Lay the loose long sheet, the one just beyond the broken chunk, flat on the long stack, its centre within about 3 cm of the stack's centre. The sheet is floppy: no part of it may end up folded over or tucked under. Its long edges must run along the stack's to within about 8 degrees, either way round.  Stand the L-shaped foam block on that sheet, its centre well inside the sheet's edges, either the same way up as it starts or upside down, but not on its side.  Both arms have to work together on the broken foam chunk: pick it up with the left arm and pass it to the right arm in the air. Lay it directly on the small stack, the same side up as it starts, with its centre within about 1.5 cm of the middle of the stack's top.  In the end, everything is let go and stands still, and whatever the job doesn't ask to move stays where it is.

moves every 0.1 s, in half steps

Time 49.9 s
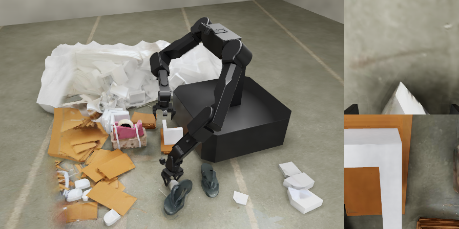C534 R488776644496600496400495493093e475706720 L499820552487598489574518565066e545707556

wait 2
L498500496500494500495
L495502493500490500495
L497504497500492500495
L496504505502496501495
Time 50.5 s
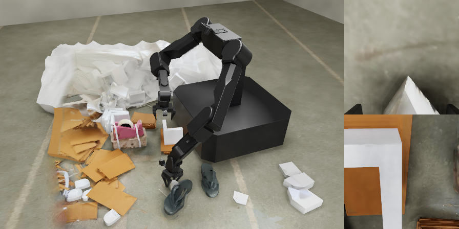C534 R488776644496600496400495493093e475706720 L499821550487598487572518567059e545707556

L498504512503498500495
L498504509503498500495
L496502507502498501495
L498500506502498501495
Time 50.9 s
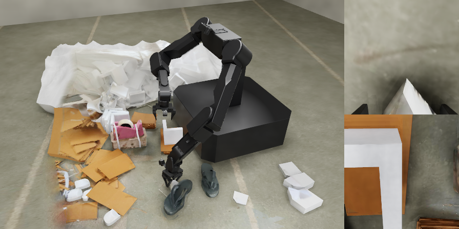C534 R488776644496600496400495493093e475706720 L499821550487598487572518567051e545707557

L498502509503500500495
L499500504501500498495
L497500503500500500495
L499500502500500500495
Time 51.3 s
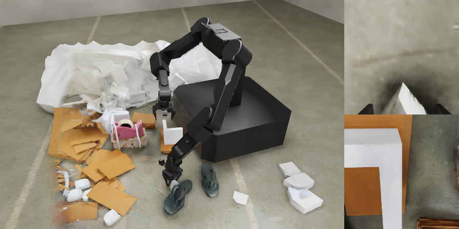C534 R488776644496600496400495493093e475706720 L499821551488598488572517567043e545707557

L500500500500500500495
L500500500500500500495
L500500500500500500495
L500500500500500500495
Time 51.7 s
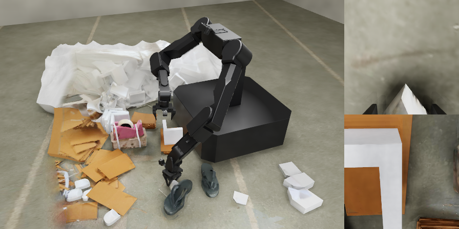C534 R488776644496600496400495493093e475706720 L499821551488598488572517568038e545707557

L500500500500500500495
L500500500500500500495
L500500500500500500495
L500500500500500500508
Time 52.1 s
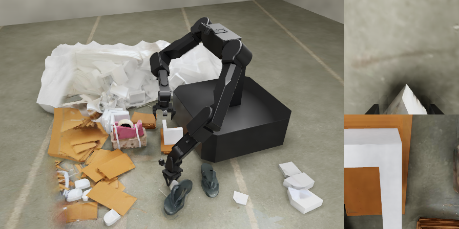C534 R488776644496600496400495493093e475706720 L499821551488598488572517568036e545707557

L499498502
L496498505
L492496509
L487492513
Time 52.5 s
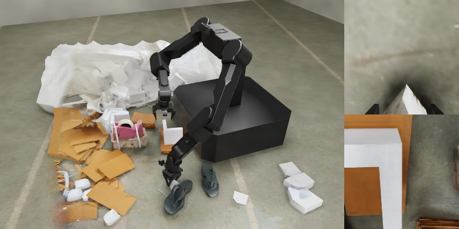C534 R488776644496600496400495493093e475706720 L499821551489599487571517568036e545707557

L482486519
L475482521
L476482519
L474480512
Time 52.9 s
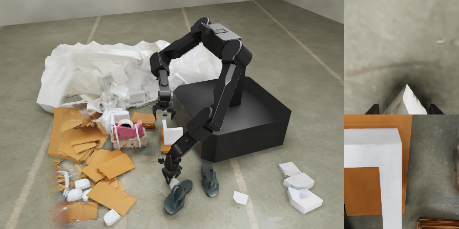C534 R488776644496600496400495493093e475706720 L499820555490599488572516568036e545707557

L475482505
L477482499
L478484495
L480484496
L481484495
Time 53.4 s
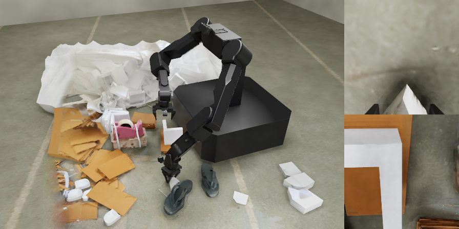C534 R488776644496600496400495493093e475706720 L498820556490599488572516568036e545707557

L481484495
L485488493
L495494493
L502500494
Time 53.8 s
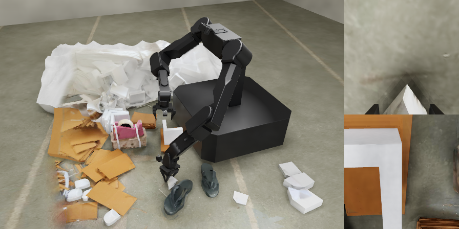C534 R488776644496600496400495493093e475706720 L495818556488599488572517567036e544706557

L501500496
hold
hold
L503500497
L501500498500500500495
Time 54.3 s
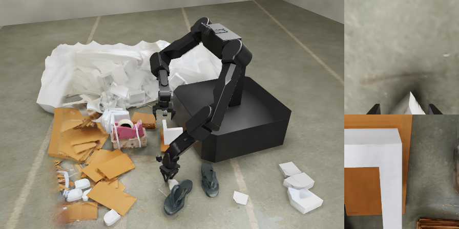C534 R488776644496600496400495493093e475706720 L495818556488599488572517567033e544706557

L501500498500500500495
L501500498500500500495
L500500500500500500495
L501500498500500500495
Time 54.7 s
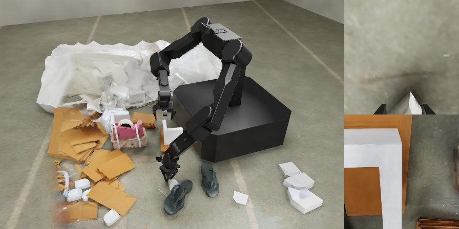C534 R488776644496600496400495493093e475706720 L495818556488599488572517567025e544706557

L500500500500500500495
L501500498500500500495
L500500500500500500495
L501500498500500500495
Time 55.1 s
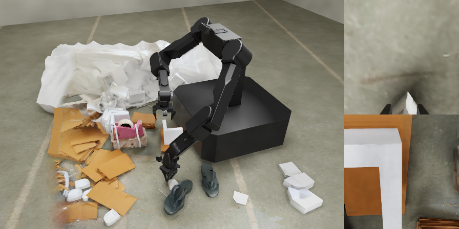C534 R488776644496600496400495493093e475706720 L495818556488599488572517567017e544706557

L500500500500500500495
L501500498500500500495
L501500498500500500495
L501500498500500500495
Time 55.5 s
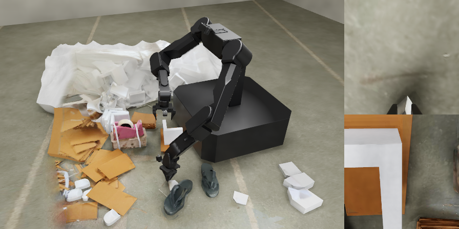C534 R488776644496600496400495493093e475706720 L495818556488599488572517567008e544706557

L501500498500500500495
L501500498500500500495
hold
L504502498
